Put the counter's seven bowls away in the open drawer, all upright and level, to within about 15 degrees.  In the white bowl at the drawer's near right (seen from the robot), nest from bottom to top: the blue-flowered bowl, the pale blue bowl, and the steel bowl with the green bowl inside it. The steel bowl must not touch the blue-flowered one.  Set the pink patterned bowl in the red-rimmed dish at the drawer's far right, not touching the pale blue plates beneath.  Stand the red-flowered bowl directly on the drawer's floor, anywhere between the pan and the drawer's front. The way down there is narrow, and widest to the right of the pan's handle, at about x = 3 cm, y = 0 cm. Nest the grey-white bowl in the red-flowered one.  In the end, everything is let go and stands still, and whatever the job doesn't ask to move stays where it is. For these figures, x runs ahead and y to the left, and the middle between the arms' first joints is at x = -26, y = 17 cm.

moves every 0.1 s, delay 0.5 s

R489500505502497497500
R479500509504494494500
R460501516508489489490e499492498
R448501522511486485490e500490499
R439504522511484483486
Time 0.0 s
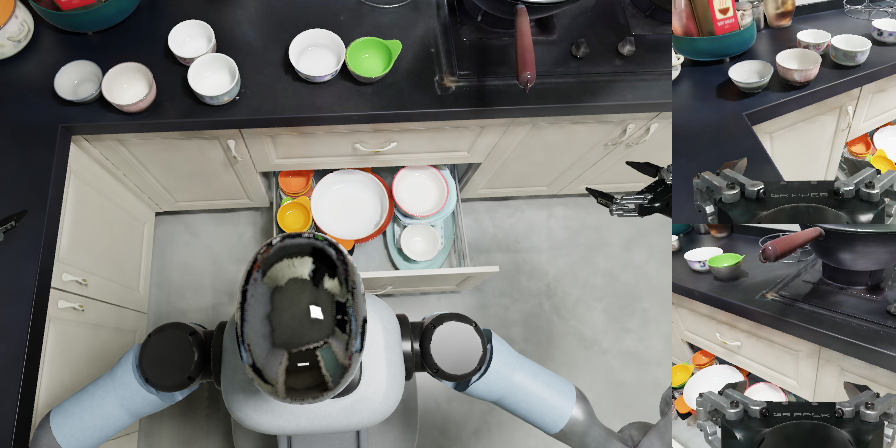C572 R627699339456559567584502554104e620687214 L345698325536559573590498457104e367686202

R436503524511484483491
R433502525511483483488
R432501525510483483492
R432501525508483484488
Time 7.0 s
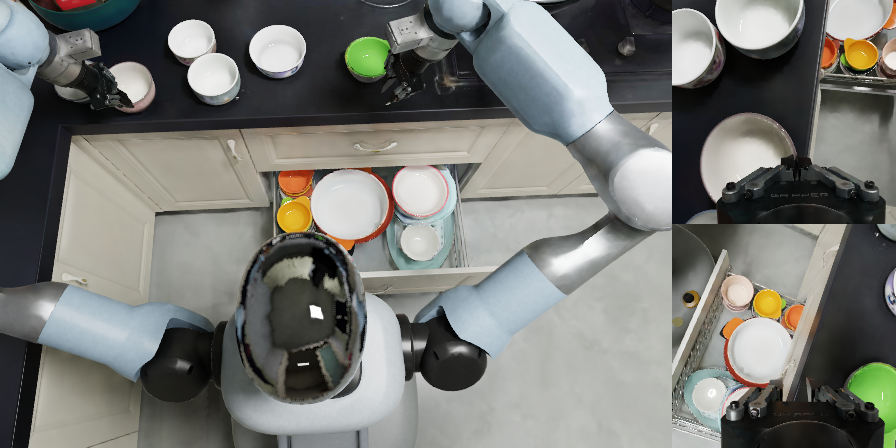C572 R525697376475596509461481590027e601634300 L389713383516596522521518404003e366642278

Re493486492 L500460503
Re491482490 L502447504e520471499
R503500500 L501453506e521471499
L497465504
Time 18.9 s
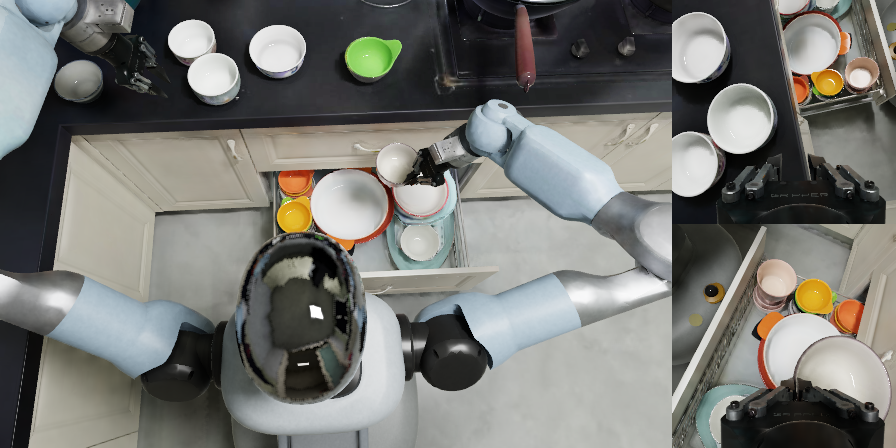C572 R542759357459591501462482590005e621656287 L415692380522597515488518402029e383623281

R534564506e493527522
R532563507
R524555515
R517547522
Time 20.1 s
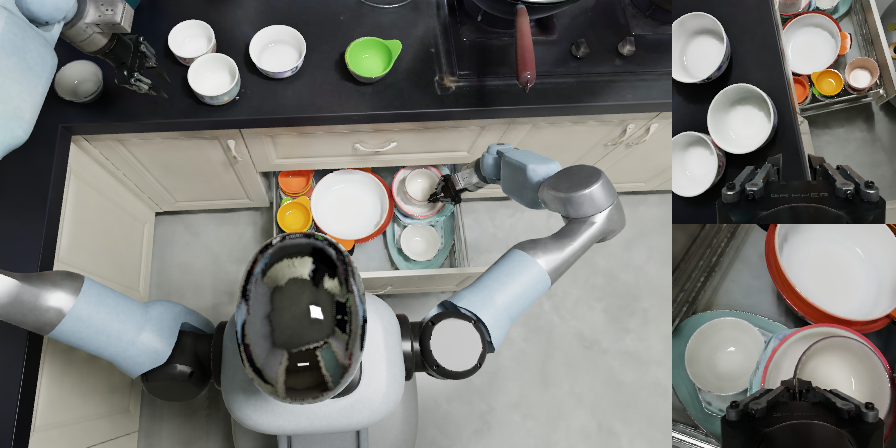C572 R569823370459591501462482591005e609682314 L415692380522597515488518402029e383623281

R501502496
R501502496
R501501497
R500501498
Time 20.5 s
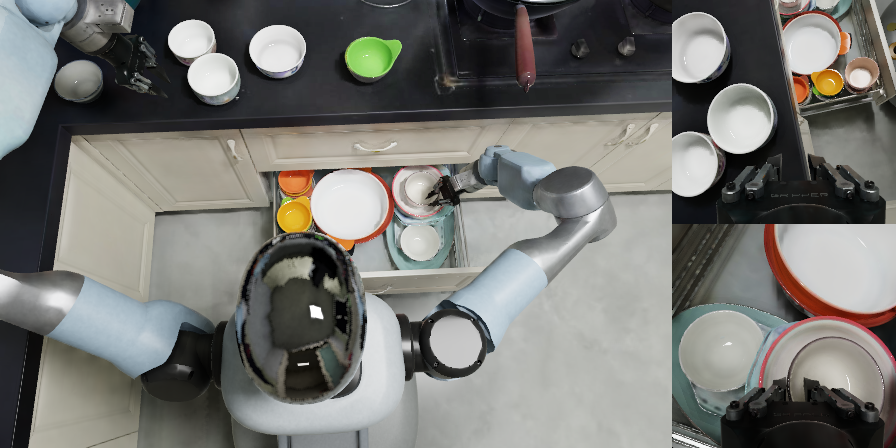C572 R569826371459591501462482591022e608686315 L415692380522597515488518402029e383623281

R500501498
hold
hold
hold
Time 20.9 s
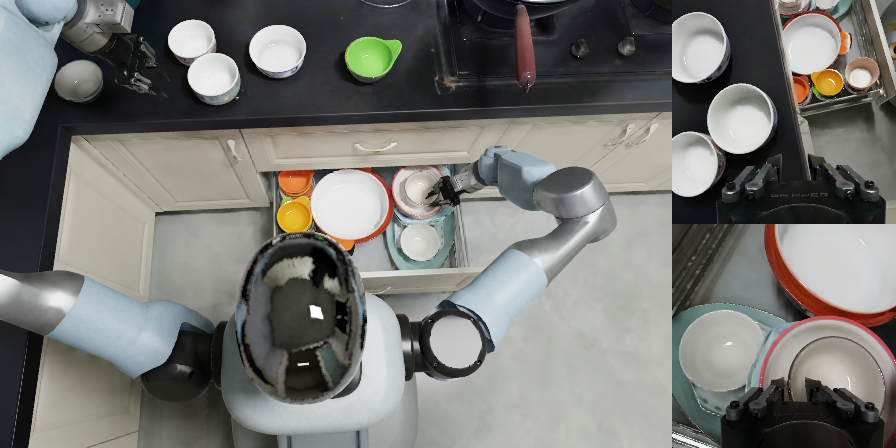C572 R570827371459591501462482591024e609686314 L415692380522597515488518402029e383623281

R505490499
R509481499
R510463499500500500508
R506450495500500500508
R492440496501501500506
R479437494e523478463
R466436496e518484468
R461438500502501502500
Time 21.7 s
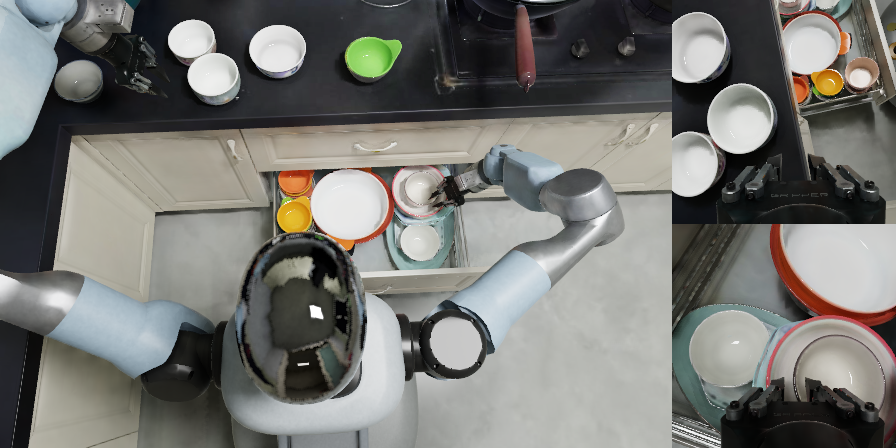C572 R572822369460592500462483591025e611683311 L415692380522597515488518402029e383623281

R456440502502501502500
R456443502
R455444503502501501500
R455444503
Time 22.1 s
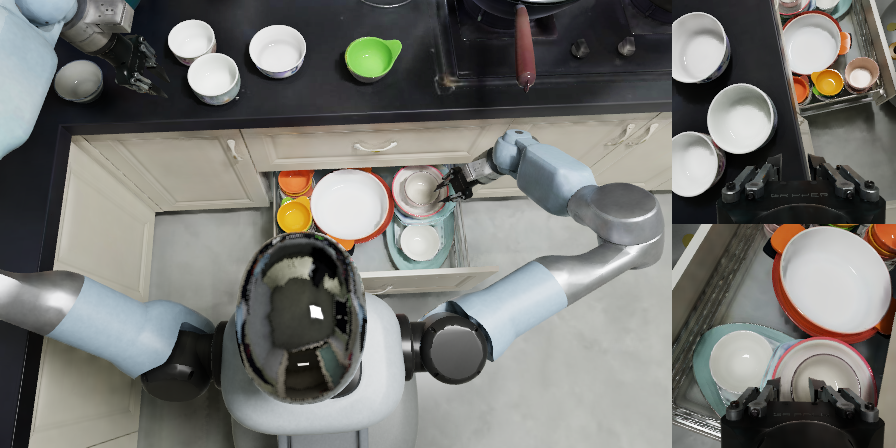C572 R570799366461592500462485591031e619673299 L415692380522597515488518402029e383623281

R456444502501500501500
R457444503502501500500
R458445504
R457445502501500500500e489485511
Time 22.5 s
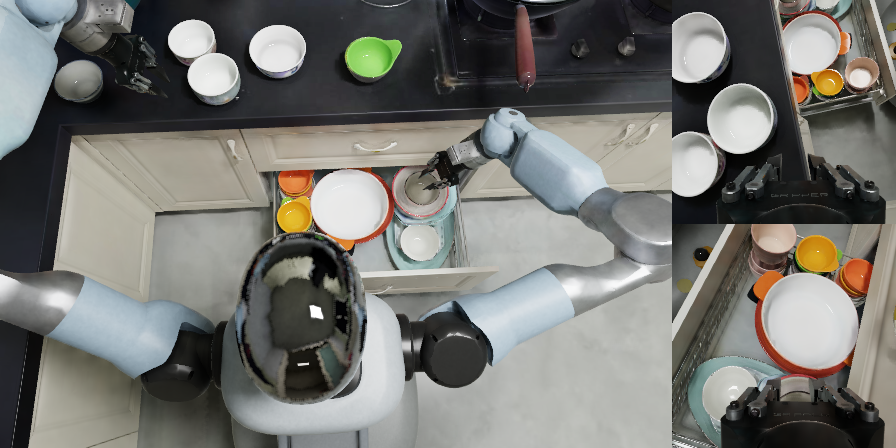C572 R554776367460592502465483592031e621667293 L415692380522597515488518402029e383623281

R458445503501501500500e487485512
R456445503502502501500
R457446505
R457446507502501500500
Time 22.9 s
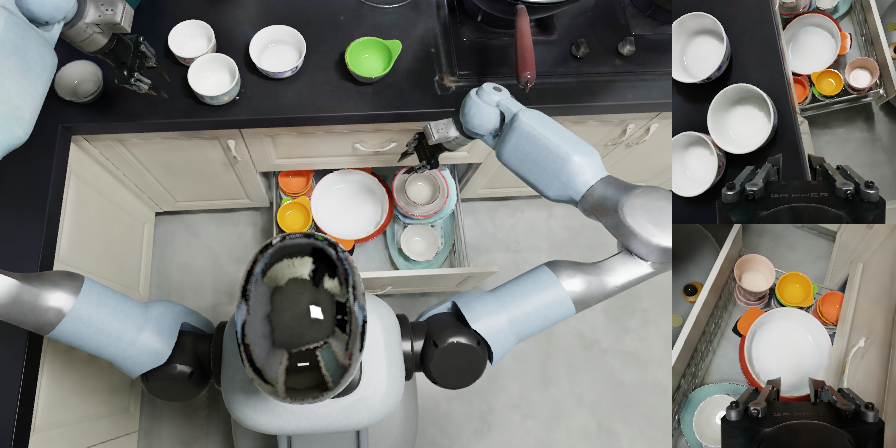C572 R537755368459591503467482593031e618660295 L415692380522597515488518402029e383623281

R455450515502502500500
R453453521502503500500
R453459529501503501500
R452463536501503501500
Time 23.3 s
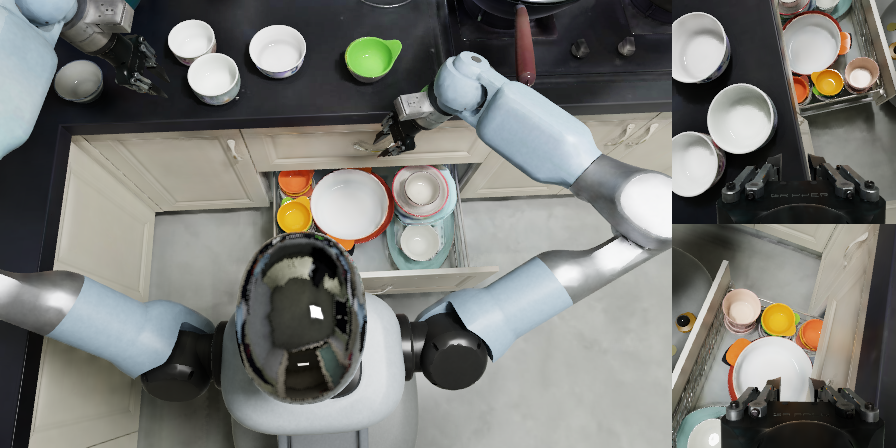C572 R519733369459591505469482593031e612652301 L415692380522597515488518402029e383623281

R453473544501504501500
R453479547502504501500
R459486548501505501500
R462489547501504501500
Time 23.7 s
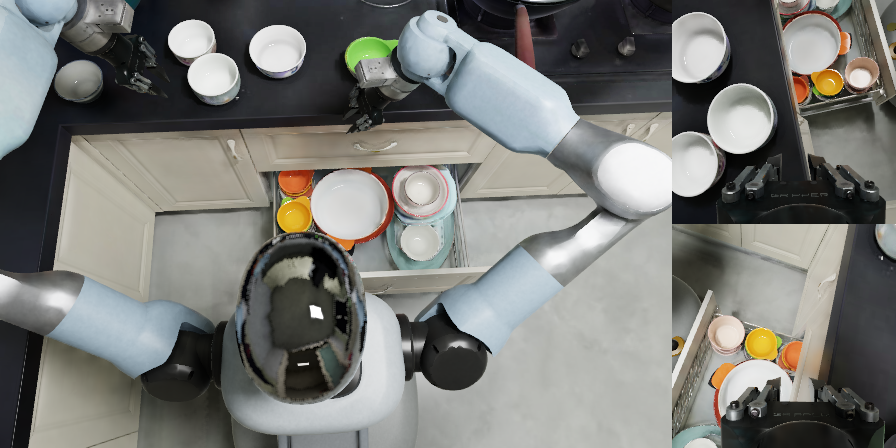C572 R501714375460591506471481594031e599642310 L415692380522597515488518402029e383623281

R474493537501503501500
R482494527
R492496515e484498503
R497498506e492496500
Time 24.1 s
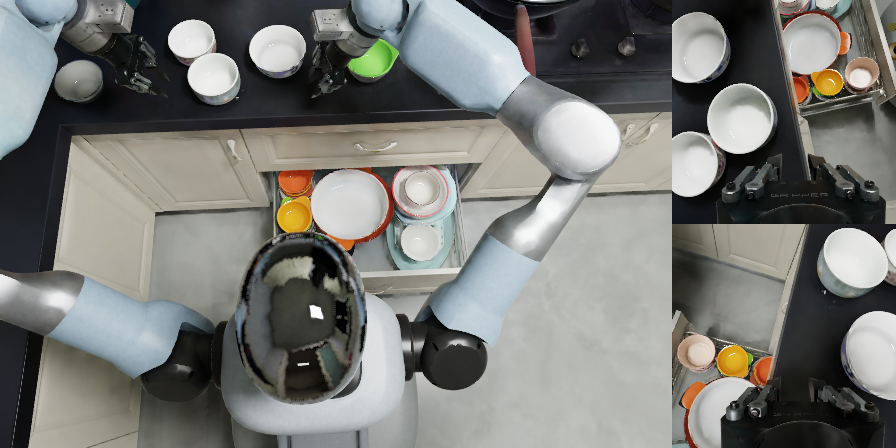C572 R482705392460591509475479594031e579637321 L415692380522597515488518402029e383623281

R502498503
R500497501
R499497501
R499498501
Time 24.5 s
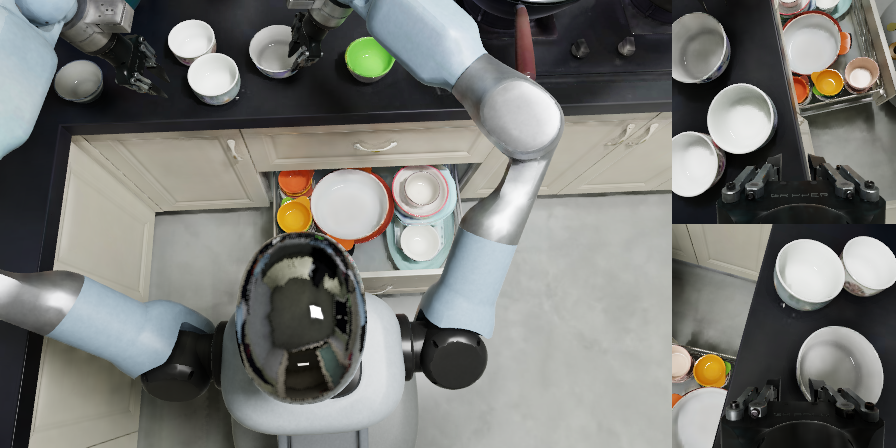C572 R473703404459591511477478595031e565638328 L415692380522597515488518402029e383623281

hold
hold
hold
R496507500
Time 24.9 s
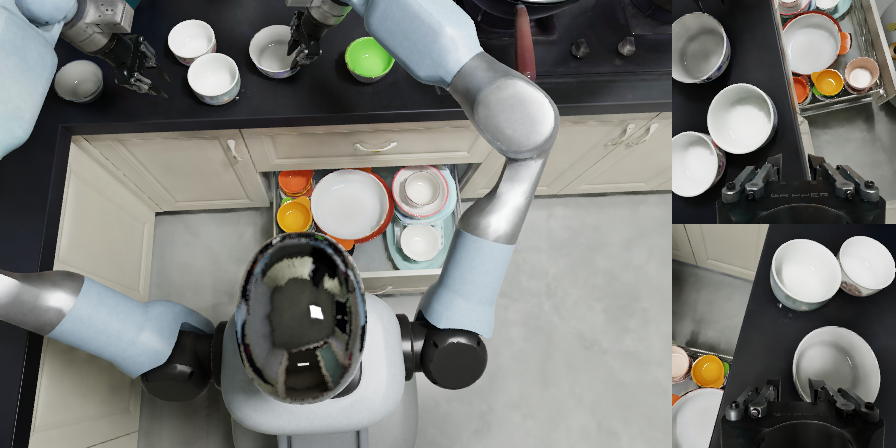C572 R473703405459591511478478595031e564637328 L415692380522597515488518402029e383623281

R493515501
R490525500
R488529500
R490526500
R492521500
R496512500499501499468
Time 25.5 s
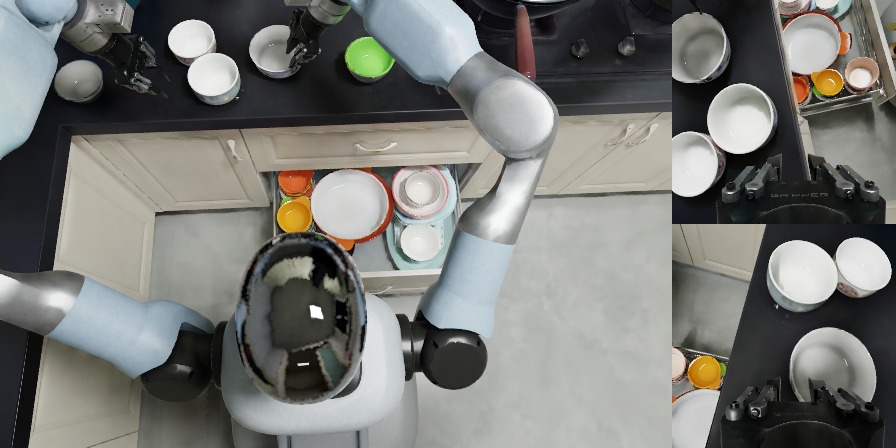C572 R472704406459590512478477595031e563638329 L415692380522597515488518402029e383623281

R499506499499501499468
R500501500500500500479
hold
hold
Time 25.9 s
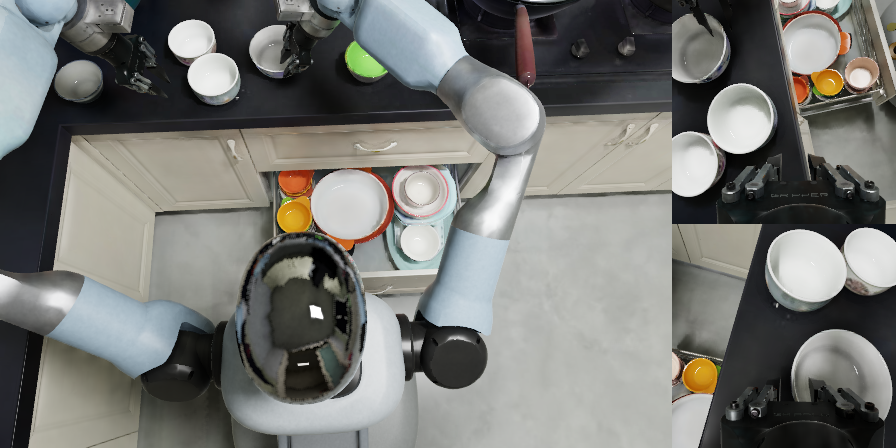C572 R468713407459590512478477595031e561641331 L415692380522596515488518402029e383623281

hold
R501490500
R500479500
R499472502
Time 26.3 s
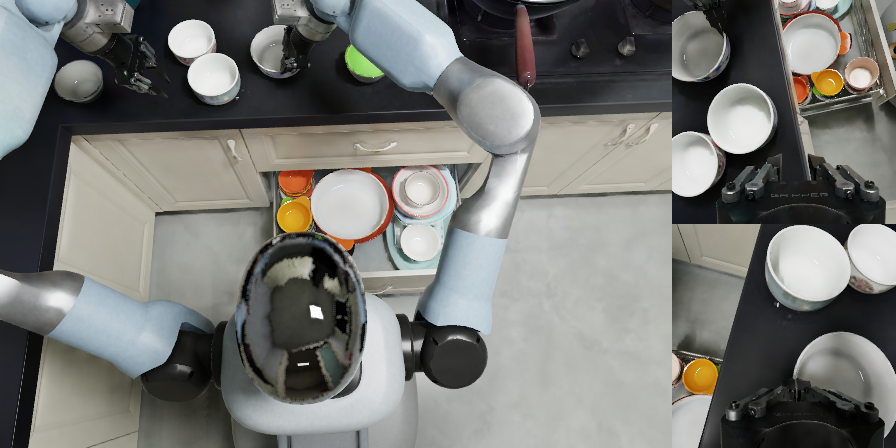C572 R467715407460591511478478595003e560642332 L415692380522596515488518402029e383623281

R498471502
R499482501
R498491501
R499498500
R499498500
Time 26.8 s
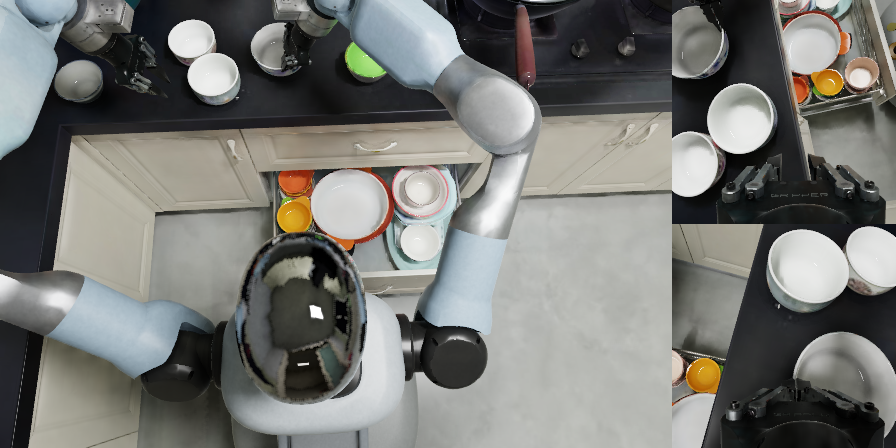C572 R467711406460591511478479595003e559641331 L415692380522596515488518402029e383623281

R499498500
R499498500
hold
hold
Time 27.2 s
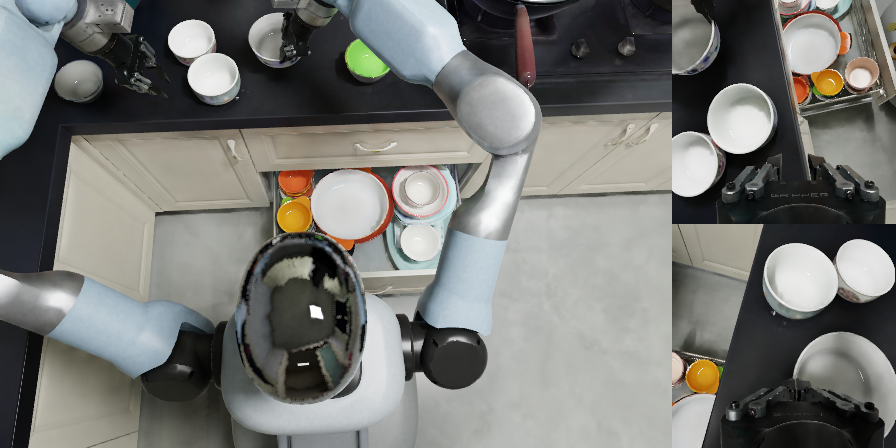C572 R467705407460591511478478595003e559638330 L415692380522596515488518402029e383623281

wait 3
R505500491
R511499481
R522499463
R528500450
R532500440499497499498
R533501436499496499498
R534500436
R534501436e547491456
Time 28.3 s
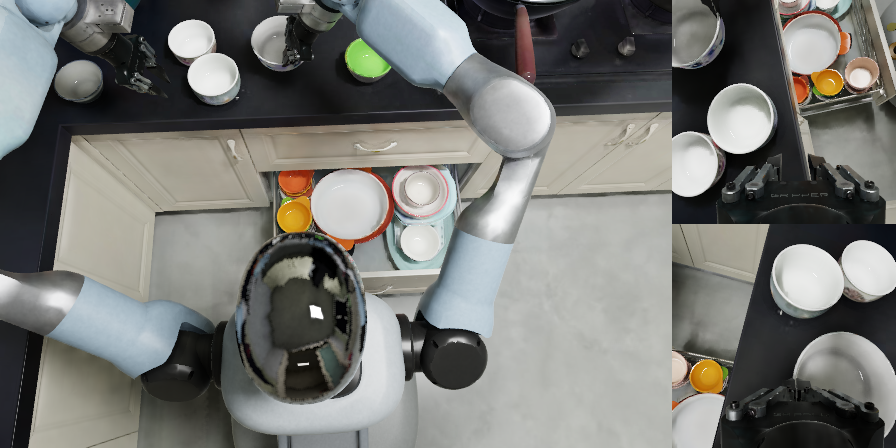C572 R470704402459591512479478595003e565637327 L415692380522596515488518402029e383623281

R534504436500497500498e544494454
R539508439501496499498
R543523451500495499498
R545536461500495499498
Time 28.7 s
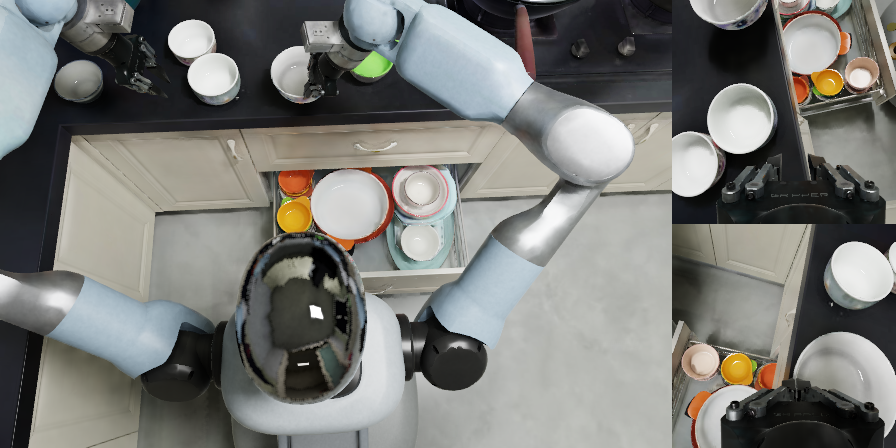C572 R483703380459591511478478595003e585633315 L415692380522596515488518402029e383623281

R544550477499495500498e534528473
R540555487499493500498e527529481
R541559495498494499498
R539559495498494500498
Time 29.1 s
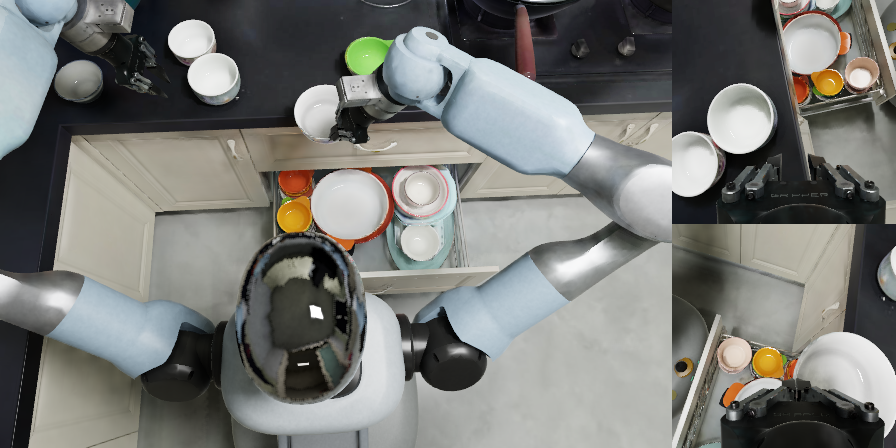C572 R497705356459590510474477594003e603634297 L415692380522596515488518402029e383623281

R539560496498495500498
R538559495498495500498
R538558496498494500498
R539558498498495501498
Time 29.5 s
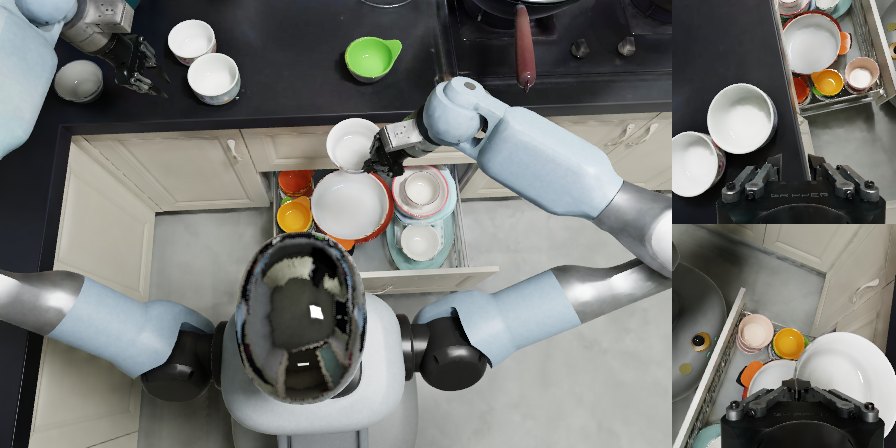C572 R514723349458591508466477591003e616646286 L415692380522596515488518402029e383623281

R540558499499495501498e510529491
R540559498499495500498e507525494
R539558498498496500498
R540558498498496500498
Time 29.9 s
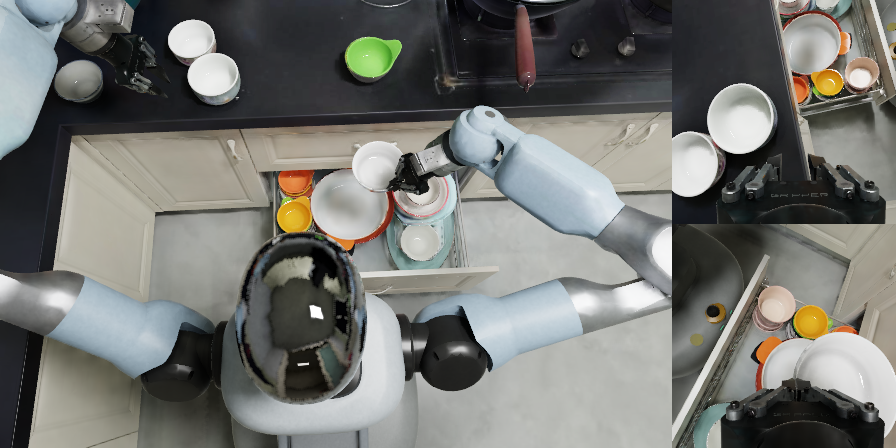C572 R530747347459591503458477588003e623659281 L415692380522596515488518402029e383623281

R542559498498495500498
R542560497498495499498
R540556497499496499498
R538552496499496499498e495512518
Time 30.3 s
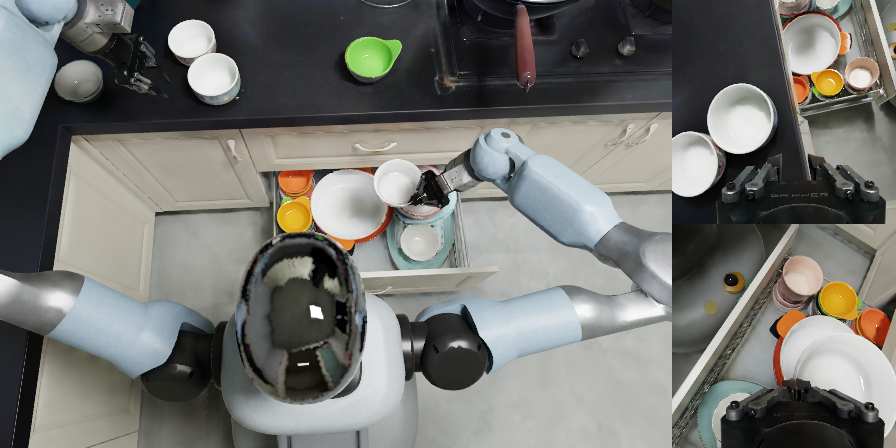C572 R546769347458591500450477584003e627668278 L415692380522596515488518402029e383623281

R529539497498497499498
R519527498499498500498
R508513500
R504506497
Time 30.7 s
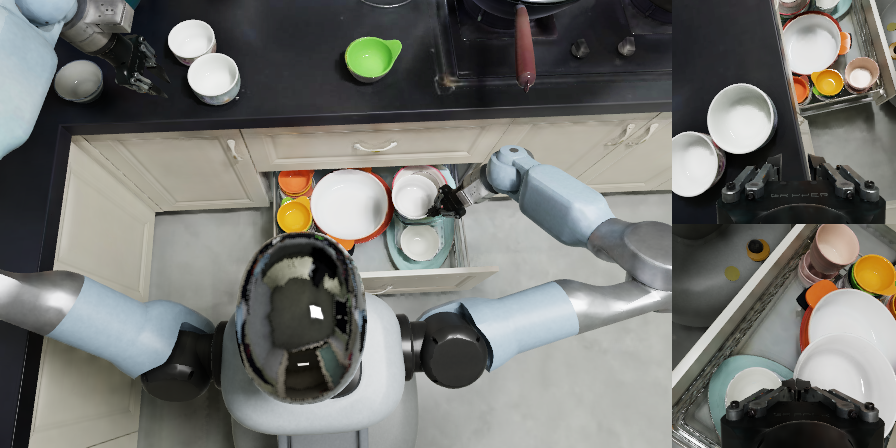C572 R561792347458591496444477579003e626671283 L415692380522596515488518402029e383623281

R499501498
R499501497
R499501497
R499501497
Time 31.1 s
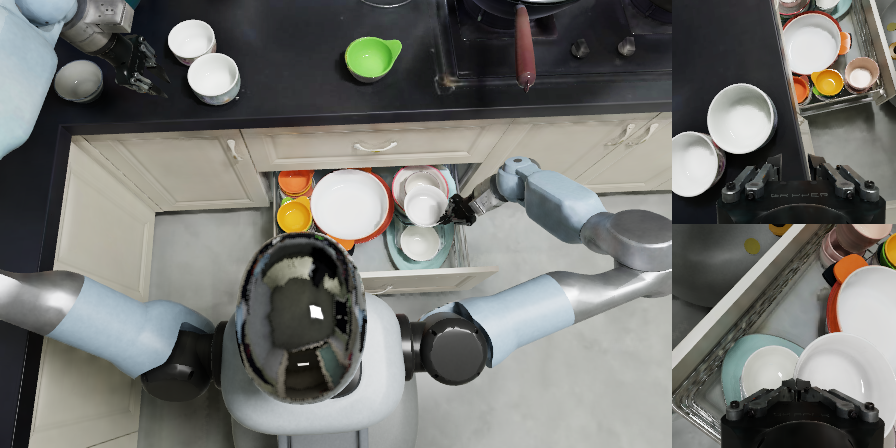C572 R571806347458591494441478577003e624674289 L415692380522596515488518402029e383623281

R499501498
R499501498
hold
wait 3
R501506494
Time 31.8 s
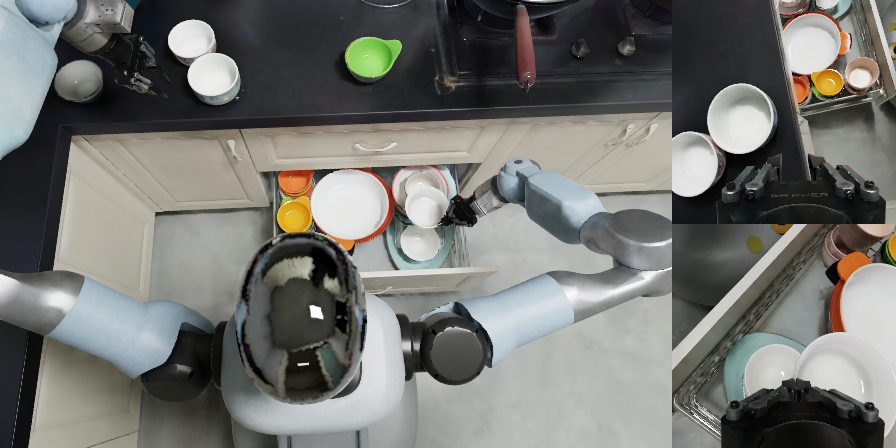C572 R572806346458591494440478577003e624675289 L415692380522596515488518402029e383623281

R503513488
R505524476
R507531470
R507537466
R507539468
R505543480
R504545492
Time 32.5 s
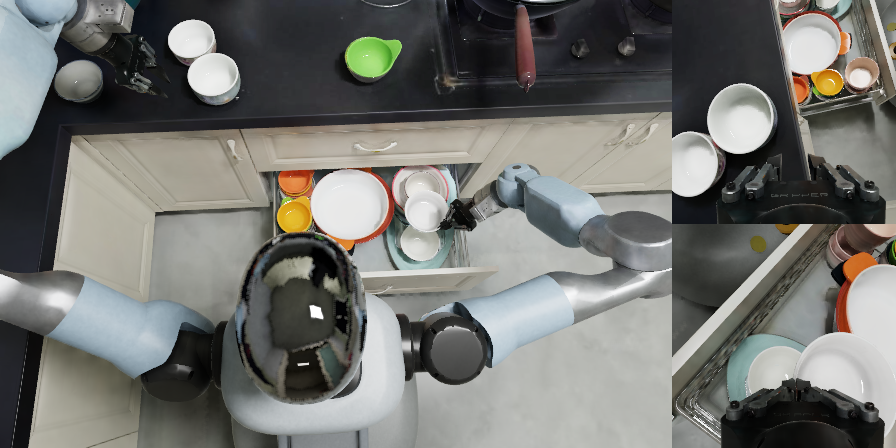C572 R572810343458591494440477577003e624676289 L415692380522596515488518402029e383623281

R504540503
R506534506
R504524506
R503516502
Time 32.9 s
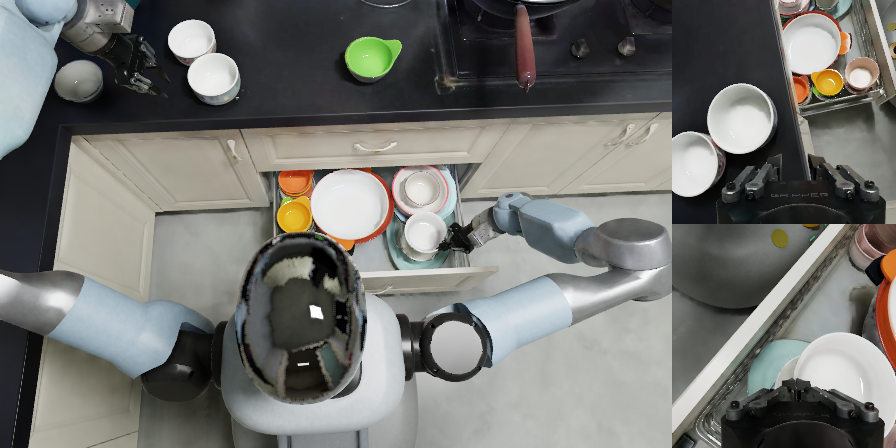C572 R573825331457590494440477577003e624681290 L415692380522596515488518402029e383623281

R502508502500500499514
R501502503500500499514e493498510
R501500503500500500511e494497509
R503500502
